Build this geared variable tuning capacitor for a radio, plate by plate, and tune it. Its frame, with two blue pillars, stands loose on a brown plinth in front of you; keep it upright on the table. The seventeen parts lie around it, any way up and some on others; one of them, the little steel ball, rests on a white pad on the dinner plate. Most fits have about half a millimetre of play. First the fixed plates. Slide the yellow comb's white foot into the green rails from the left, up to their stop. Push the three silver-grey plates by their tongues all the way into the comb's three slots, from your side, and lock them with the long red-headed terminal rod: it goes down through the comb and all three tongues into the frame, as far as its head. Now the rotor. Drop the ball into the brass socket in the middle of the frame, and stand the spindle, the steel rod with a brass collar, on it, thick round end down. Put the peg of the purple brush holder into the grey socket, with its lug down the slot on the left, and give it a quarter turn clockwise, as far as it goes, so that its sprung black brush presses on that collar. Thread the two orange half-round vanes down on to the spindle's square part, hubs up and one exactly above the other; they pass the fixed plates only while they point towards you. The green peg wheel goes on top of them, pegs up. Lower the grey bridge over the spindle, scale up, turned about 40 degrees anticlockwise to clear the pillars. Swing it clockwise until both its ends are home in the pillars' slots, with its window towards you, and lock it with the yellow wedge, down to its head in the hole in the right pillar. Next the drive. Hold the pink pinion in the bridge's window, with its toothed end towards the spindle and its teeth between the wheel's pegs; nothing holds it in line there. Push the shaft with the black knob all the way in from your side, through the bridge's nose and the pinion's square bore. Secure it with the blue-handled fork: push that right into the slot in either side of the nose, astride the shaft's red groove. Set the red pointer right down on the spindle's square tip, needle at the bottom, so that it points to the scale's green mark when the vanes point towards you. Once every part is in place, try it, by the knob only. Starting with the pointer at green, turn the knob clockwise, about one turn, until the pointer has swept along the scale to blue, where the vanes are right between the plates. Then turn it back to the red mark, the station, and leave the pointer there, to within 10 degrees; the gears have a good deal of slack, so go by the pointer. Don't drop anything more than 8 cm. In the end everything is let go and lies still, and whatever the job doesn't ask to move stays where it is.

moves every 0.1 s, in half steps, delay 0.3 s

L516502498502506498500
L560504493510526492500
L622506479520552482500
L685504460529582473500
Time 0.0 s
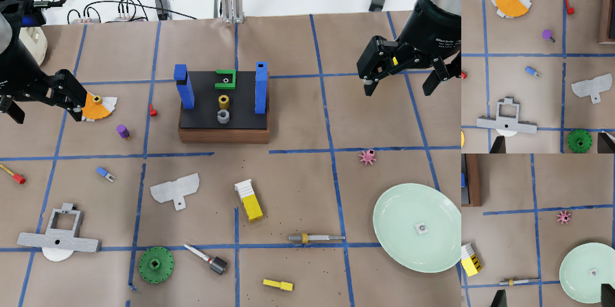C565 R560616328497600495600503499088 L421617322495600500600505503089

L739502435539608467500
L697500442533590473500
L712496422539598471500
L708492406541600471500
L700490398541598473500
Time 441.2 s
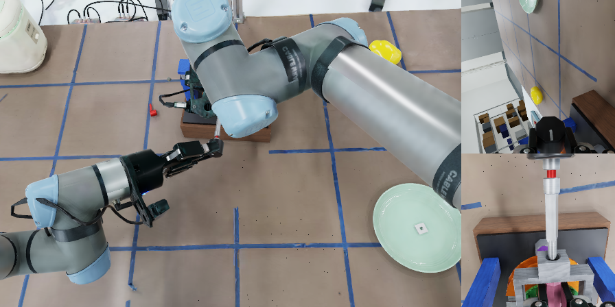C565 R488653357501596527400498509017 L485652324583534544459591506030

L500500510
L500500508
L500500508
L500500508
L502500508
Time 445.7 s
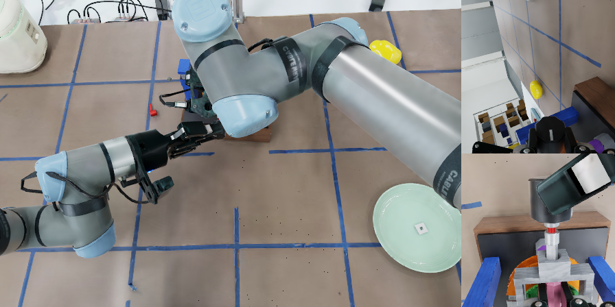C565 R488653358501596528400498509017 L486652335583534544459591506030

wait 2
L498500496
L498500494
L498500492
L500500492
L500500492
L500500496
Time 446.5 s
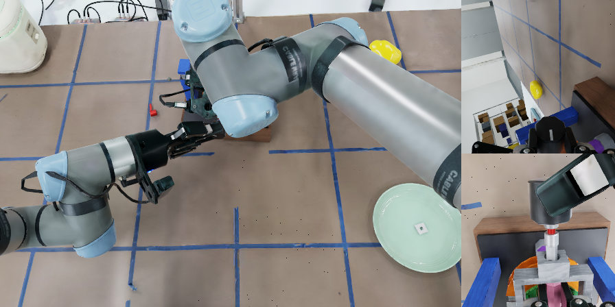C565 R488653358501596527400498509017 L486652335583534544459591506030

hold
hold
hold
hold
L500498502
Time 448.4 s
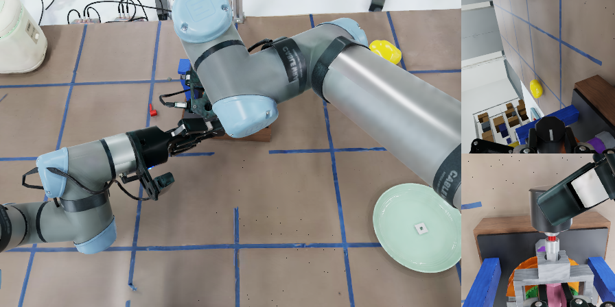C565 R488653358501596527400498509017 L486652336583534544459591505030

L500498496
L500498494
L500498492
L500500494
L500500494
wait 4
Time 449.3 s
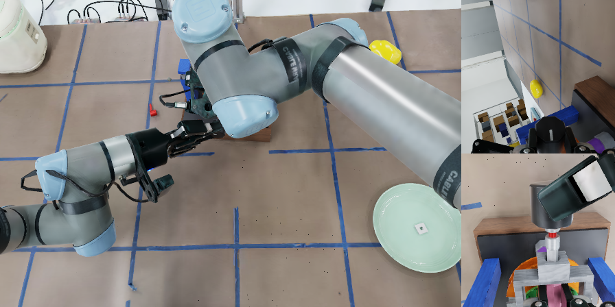C565 R488653357501596527400498509017 L486652335583534544459591506030

hold
L502502504
L502502508
L502502514
L504502520
L502502522
L503502524
L502502520
L502502520
L502502518
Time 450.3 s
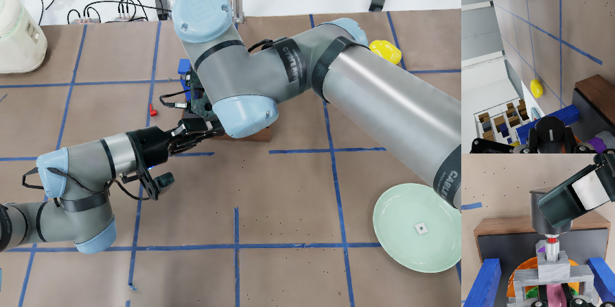C565 R488653357501596527400498509017 L486652337583534544459591506030

L502502518
L500502514
L500502514
L500502512
L500502512
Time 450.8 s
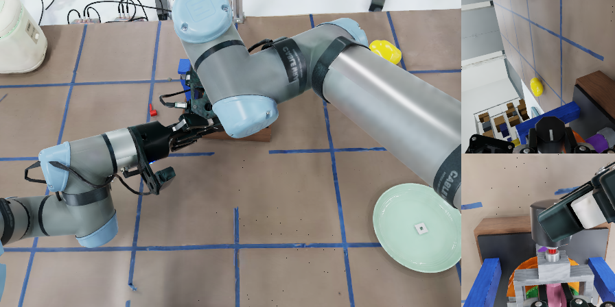C565 R488653357501596527400498509017 L486652339583534544459591506030

L500502512
L500502512
L500502512
L500502512
L500502512
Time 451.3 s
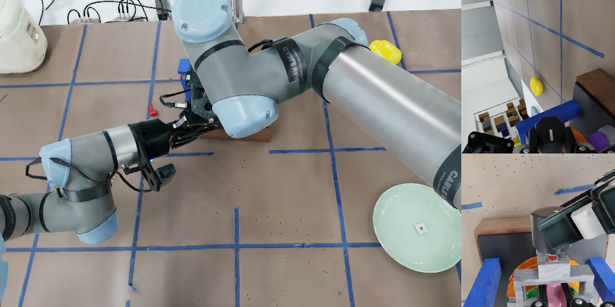C565 R488653357501596527400498509017 L486652341583534544459591506030

L500502512
L500502512
L500502510
L500502510
L500502510
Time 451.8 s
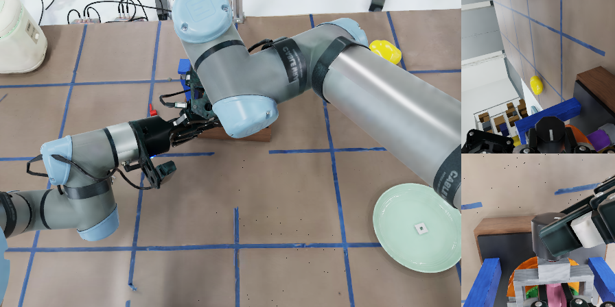C565 R488653357501596527400498509017 L487652342583534544459591506030

L500502512
L502502512
L500502510
L500502508
L500502506
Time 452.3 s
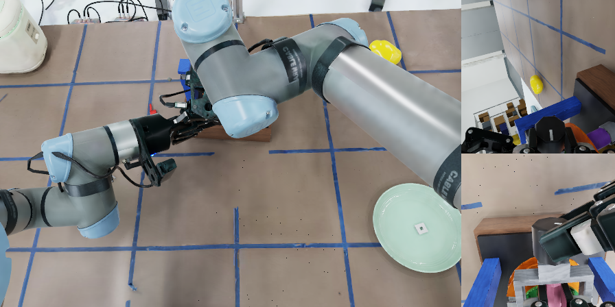C565 R488653357501596528400498509017 L487652343583534544459591506030

L500502504
L500502504
L500500500
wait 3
L500500500500500500514
L500500500500500500512
L500500500500500500512
L500500500500500500512
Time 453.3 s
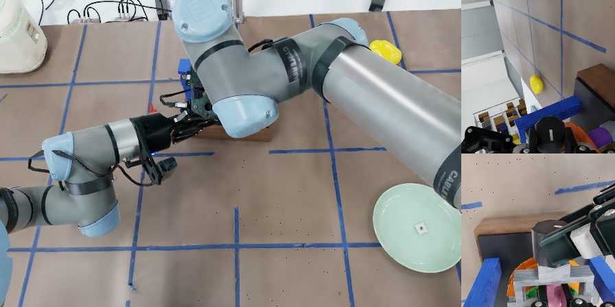C565 R488653358501596528400498509017 L487652344583534544459591506030

L494498498500500500509
L488498494
L478494490
L468490487
L464488483
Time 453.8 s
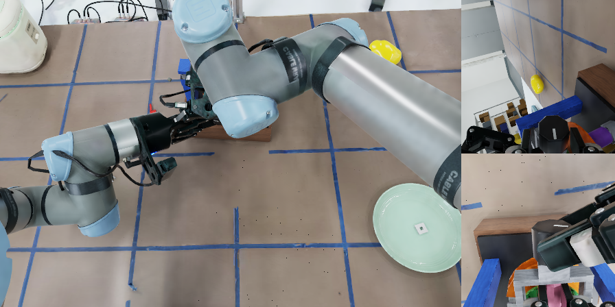C565 R488653357501596527400498509017 L487651343583534544459591506042

L460486481
L468488485
L466488487496498502500
L466486491494496504500
L462482491492496506500
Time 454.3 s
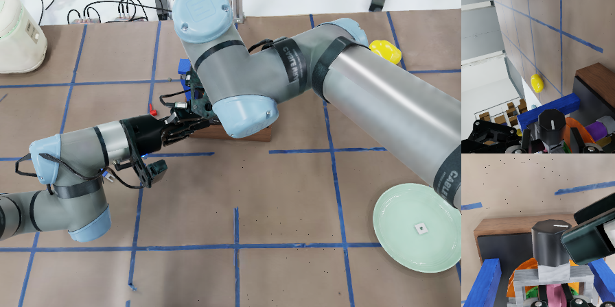C565 R488653357501596527400498509017 L483650341583534544459591506042

L460480493490494506500
L458480493490494508500
L456480493490494508500
L456480493490494508500
L428462492480488514500
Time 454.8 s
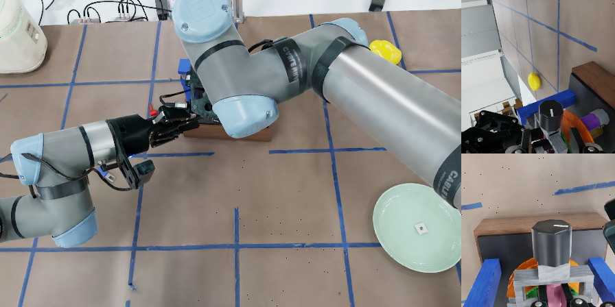C565 R488653357501596527400498509017 L477647340582537544457590503042

L400446490472484521500
L398444490470482521500
L408448490474484519500
L436464491482490514500
L460478493488494508500
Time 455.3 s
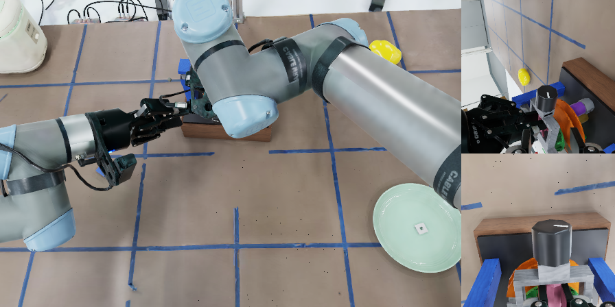C565 R488653357501596527400498509017 L468642339577545545452587494042

L478488496494496504500
L488494498
L494498500
L496500502
hold
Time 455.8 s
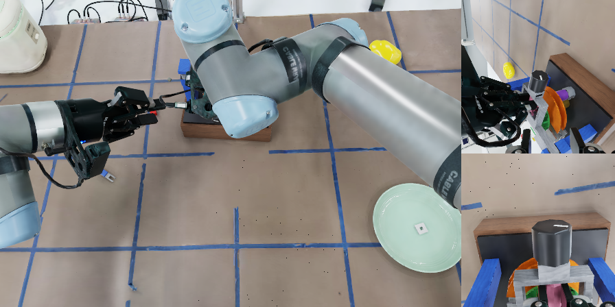C565 R488653357501596527400498509017 L459636338571554544447583483042

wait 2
L494510504496498502500
L476534511486492508500
L450568521472484517500
L419608526455474525500
L387642526439464535500
L356668517427458544500
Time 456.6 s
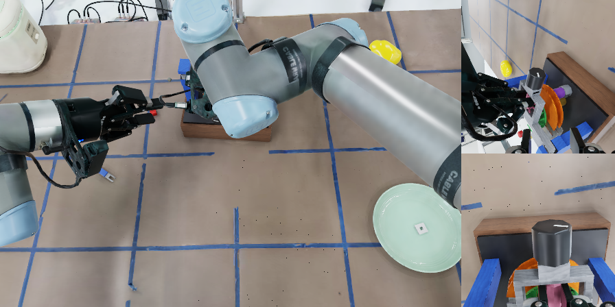C565 R488653357501596527400498509017 L457638338569557544446582480042

L332682502419452552500
L316680482415452560500
L309666464417454564500
L311644452421458564500
L327616446431464559500
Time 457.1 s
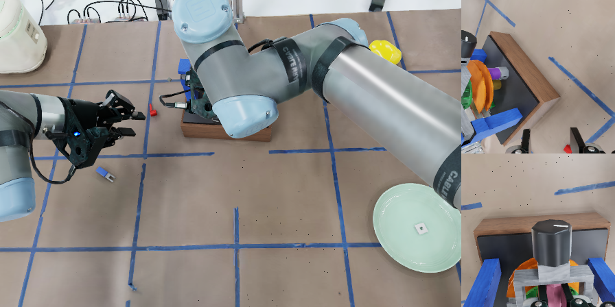C565 R488653357501596527400498509017 L440659342549581533440559446042

L353586447443472551500
L389558458457480539500
L427534472473488527500
L458520483484492514500
L478510490492496508500
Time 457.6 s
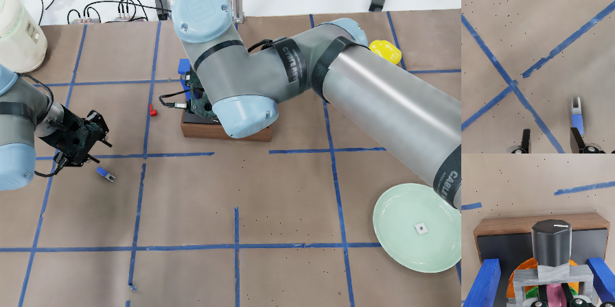C565 R488653357501596527400498509017 L413680336516599505443513419042

L490506494
L496502496
L500502498
hold
hold
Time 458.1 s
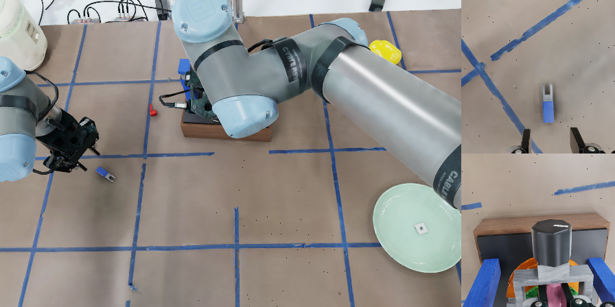C565 R488653357501596527400498509017 L406683333507600496446501416042

hold
L502510500500500500487
L502518500500500500487
L502526500500500500487
L504530498
L502526498
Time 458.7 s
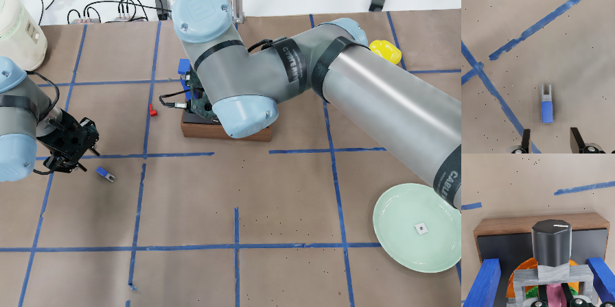C565 R488653357501596527400498509017 L406683333507600496446500416042

L502526498
L502524498
L502524498
L502522498
L502522498
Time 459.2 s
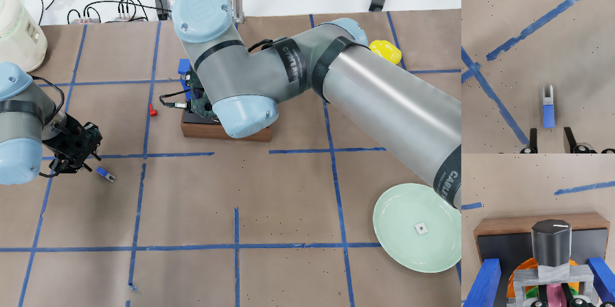C565 R488653357501596527400498509017 L406687333507600496446500416029

L502520498
L502518498
L500516498
L500514498
L500512498
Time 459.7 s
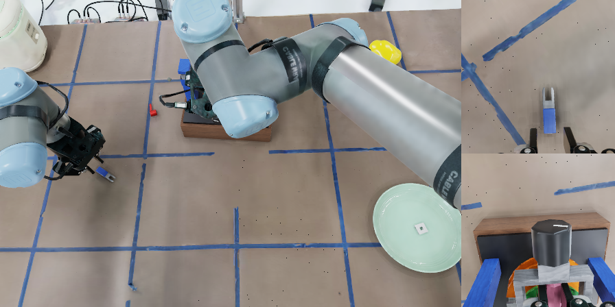C565 R488653357501596527400498509017 L406690332507600496446500416029

L500510498
L500510498
L500510498
L500510500
L500510500
